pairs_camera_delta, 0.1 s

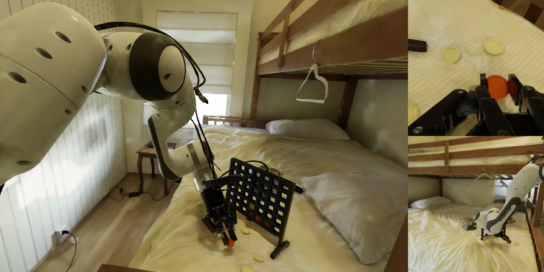R 81 327 627, 36 82 -45, -80 2 -60, 30. Camera 640, 4 -96 -28

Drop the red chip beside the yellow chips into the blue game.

position x=+16 y=-34 z=-12 rotation rx=+11.9 ry=+10.9 rz=+1.6 grip=-30
